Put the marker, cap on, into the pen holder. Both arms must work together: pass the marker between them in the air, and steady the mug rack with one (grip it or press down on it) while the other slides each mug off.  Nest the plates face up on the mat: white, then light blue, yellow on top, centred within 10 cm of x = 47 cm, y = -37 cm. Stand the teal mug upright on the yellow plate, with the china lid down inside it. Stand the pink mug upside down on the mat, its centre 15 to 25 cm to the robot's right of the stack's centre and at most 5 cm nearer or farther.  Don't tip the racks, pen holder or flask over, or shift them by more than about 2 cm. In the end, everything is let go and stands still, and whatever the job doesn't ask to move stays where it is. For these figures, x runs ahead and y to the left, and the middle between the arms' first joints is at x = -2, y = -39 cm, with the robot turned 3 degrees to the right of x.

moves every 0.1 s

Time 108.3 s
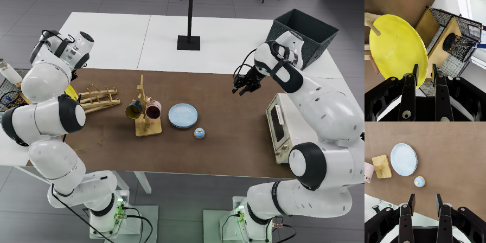C557 R572689417458591499591542501042e601621297 L331699435432571481446434447027e397628331

L486516492
L492509493
L496504495499503501500
L498501496499503502500
L498500496499503502500
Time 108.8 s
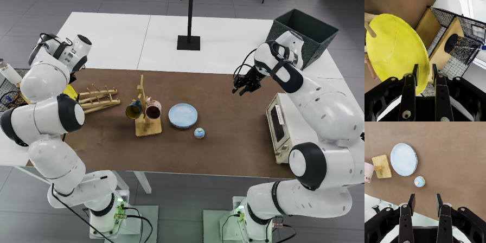C557 R572689417458591499591542501042e601621297 L328703435432571481446434447027e396629332

L498500496499503502500
L499500495499502502500
L499500495499502501473
L500499495500501501473
L500497496500501501476
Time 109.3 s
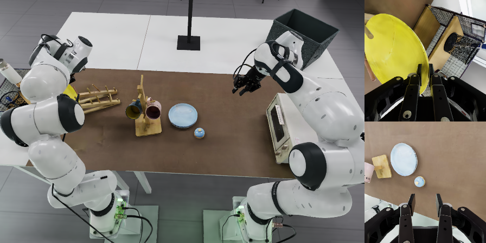C557 R572689417458591499591542501042e601621297 L327703434431570482446433449012e396629331

L502498497500501500485
L503500498500501499492
L502500499500500500492
L502500499500500500492
hold
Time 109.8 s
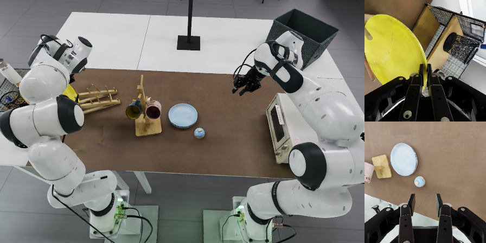C557 R572689417458591499591542501042e601621297 L328702434430570483446433449008e397628329

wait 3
L502488498
L503475497
L505456494
L506440492
L507430492
L509429492
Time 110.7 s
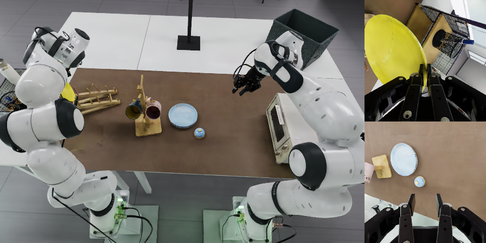C557 R572689417458591499591542501042e601621297 L329687431429568484447432449008e399626325

L517445498501497497492
L524462504502496496492
L543488517506492494492
L558507527509489493492
L572519536512486492492
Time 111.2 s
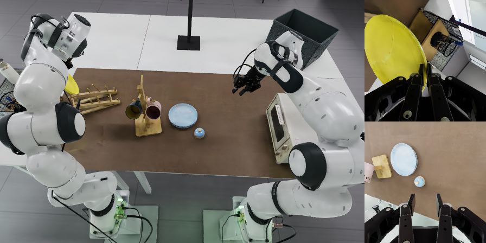C557 R572689417458591499591542501042e601621297 L342677432433572485447438442008e401625323

L578525541514484492492
L581527543515482492492
L581528543515482492492
L581527541515481492492
L581527539515481491492
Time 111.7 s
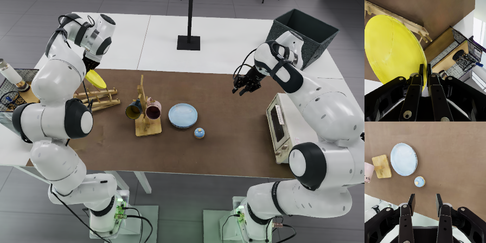C557 R572689417458591499591542501042e601621297 L373687443442580489454456423008e405628331

L582527537515481491492
L583527536515481491492
L584527534515481491492
L585527534515481491492
L585528534516481490492
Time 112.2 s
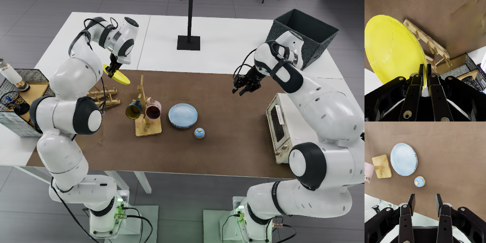C557 R572689417458591499591542501042e601621297 L405697451451587495467476409008e410632338

L586528535516481490492
L586530531517481490492
L587530528517481490492
L588531520517481489492
L589531513517481489492
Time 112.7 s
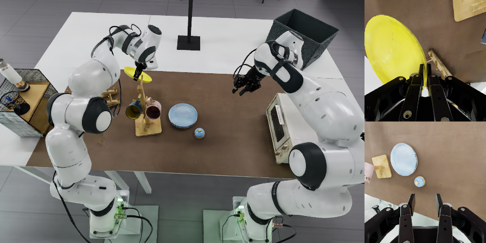C557 R572689417458591499591542501042e601621297 L437708457459591506484499401008e416636343

L587532502517481489492
L585533493517481489492
L582535481516481490492
L579534472516481490492
L573532463516481491492
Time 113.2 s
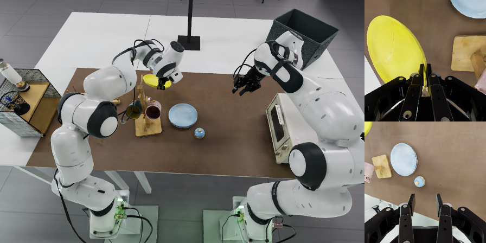C557 R572689417458591499591542501042e601621297 L470722450468593517506520402008e423637342

L568530456517481491492
L562526450517482493492
L558523446517483493492
L556522444517483493492
L556522444518483493492
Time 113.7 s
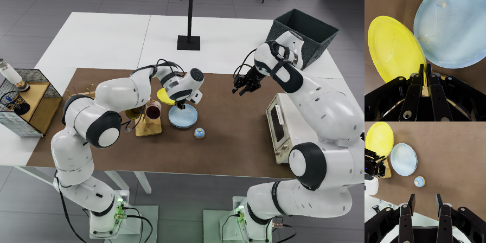C557 R572689417458591499591542501042e601621297 L496734429472592529528536411008e429634335

L555522446517484493492
L555522448517484493493
L545518460514487494493
L537514471511489494493
L523508489507492495493
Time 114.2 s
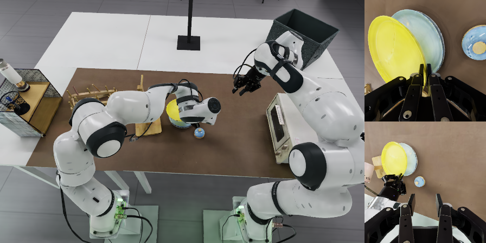C557 R572689417458591499591542501042e601621297 L513742408473587540542548423007e435634329

L513504501504494496493
L507502508502496497493
L505501510501497497493
L505501510501497498493
L505501510501497498493
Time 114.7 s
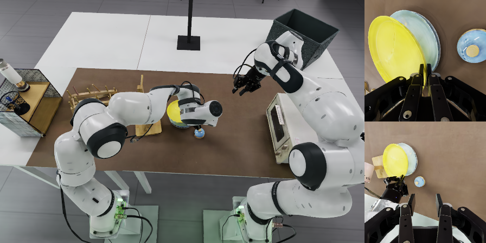C557 R572689417458591499591542501042e601621297 L514742407473587541545549425007e436634329

L506501509
L506501507
L506501504
L504500501
L503500500
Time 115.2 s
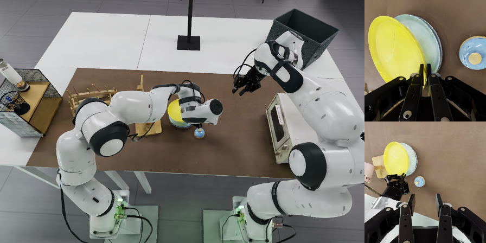C557 R572689417458591499591542501042e601621297 L515743410473587541547549426007e436635331

L501499499
L499498499
L498499499
L497499499
L497499499
L497499499
L497499498
L498499498
L498499499
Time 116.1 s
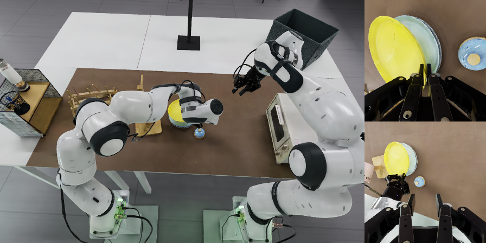C557 R572689417458591499591542501042e601621297 L515743410473587541547549426007e436636331

L498499499
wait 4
L500506499501502495493
L500512499501503490493
L500520499501504486493
L497525498501504484493
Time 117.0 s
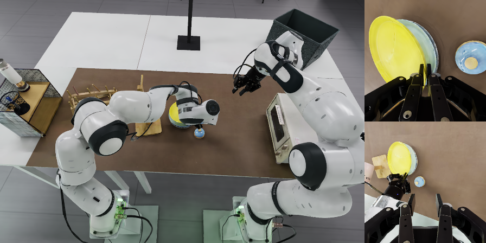C557 R572689417458591499591542501042e601621297 L517746410481589541548545425007e435635331

L495523497501502488493
L495519496501501492493
L497511496501500495493
L497508496500500496492
L497507497499500497492
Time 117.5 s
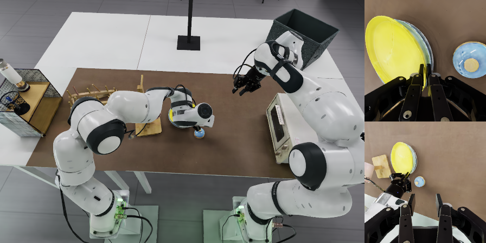C557 R572689417458591499591542501042e601621297 L516751410488590542550542424008e433634331

L497505498
L497505499
L497505499
L497505499500499498514
L497504499499499498514
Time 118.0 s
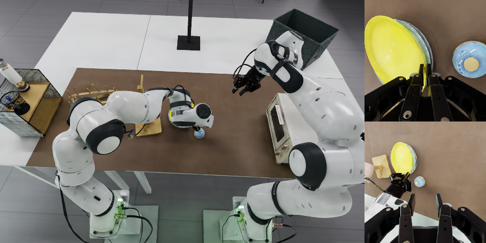C557 R572689417458591499591542501042e601621297 L516752409490590542550541424012e433634331

L498503499499499499514
L500499499500500499505
L504484495
L505472492
L501455489500498499500
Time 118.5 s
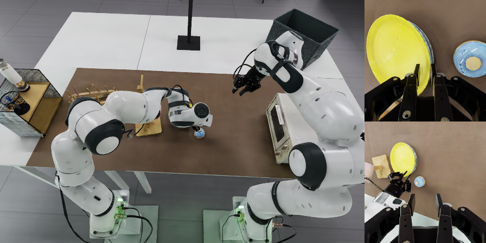C557 R572689417458591499591542501042e601621297 L516750409491590542553540425022e431633329

L496444486500497500500
L479431487499491498509
L465424489499486496509
R489504501497500504506 L453419491498483494515
R477509502495500507506 L447417491498481493507
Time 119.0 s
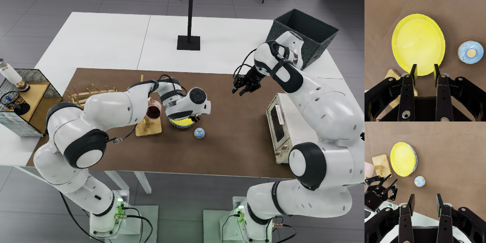C557 R571690417457590499590543500045e601621298 L509725409492592539568534435036e423626316

R454517505491501515517 L444418490498480492512
R435524508488502521513 L444420489498479492506
R422530510485502525522 L441425489498478491511
R417533511484502526513 L440429490498478491506
R416533510484503526520 L436435491497477490507
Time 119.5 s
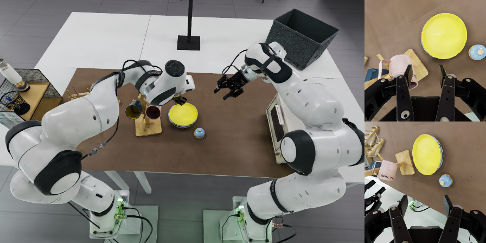C557 R547698419434574487575566490071e599623310 L487696409494593536588522458050e411622297

R416532508484503526513 L433439492497476489500
R416530505484504525511 L430445493497474488500
R416529503484504524505 L428449494497473487500
R416528501484505523505 L433458495497474488500
R417528499484505522500 L438465496497476488500
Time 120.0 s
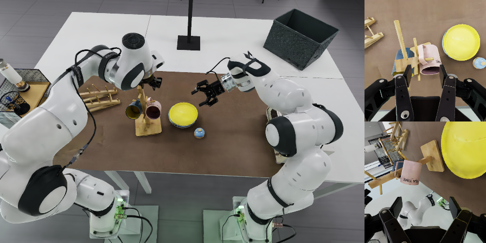C557 R515709419413544478549583472087e593629327 L459675411497594533599506490052e404622284

R417529497484505521500 L458487498497482492500
R418530496484506521500 L475506501497488495500
R419530496484506520500 L492524503497494498500
R421530497485506519500 L502533506497498499500
R436526499488505515500 L506532509
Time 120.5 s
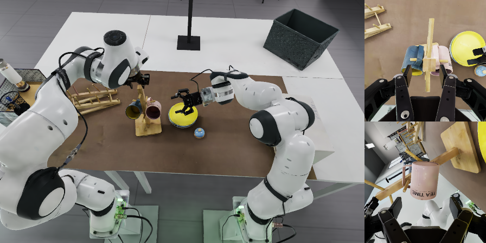C557 R484718416404513477522586454087e586639341 L449678412498595532600500504052e402623281

R449522501490504511500 L507529510
R470514504494504506500 L506519508
R485507506497503503500 L506510506
R495503505498503501500 L506503505
R498501504 L507500504
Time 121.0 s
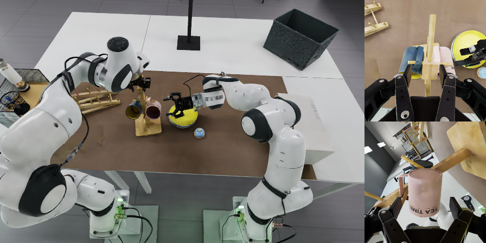C557 R474722417402503478514585448087e582645348 L448684414498595531600500504052e403623282

R499502502 L507499504
R499503500 L507499503
R500504500 L506500503
R500504499 L506499504
R500504498 L505499504
